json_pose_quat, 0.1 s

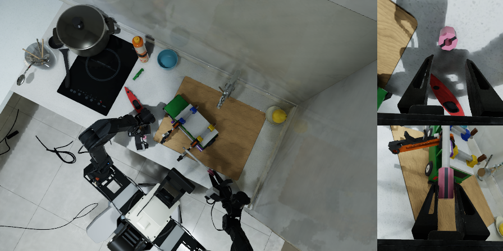R 298 -95 194, 34 88 -33, 84 -13 52, 18. L 228 302 56, 1 -5 -100, -74 67 -4, 38. Camera 237 8 1458, 12 10 -99, 65 -76 1
{"right": {"position": [0.298, -0.095, 0.194], "rotation": [0.175, -0.511, -0.636, -0.551], "gripper": 0.018}, "left": {"position": [0.228, 0.302, 0.056], "rotation": [0.005, 0.406, -0.914, 0.026], "gripper": 0.038}}

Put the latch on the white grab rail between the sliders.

{"right": {"rotation": [0.175, -0.510, -0.636, -0.551], "gripper": 0.000}, "left": {"position": [0.242, 0.323, 0.058], "rotation": [-0.001, 0.483, -0.874, 0.043], "gripper": 0.029}}
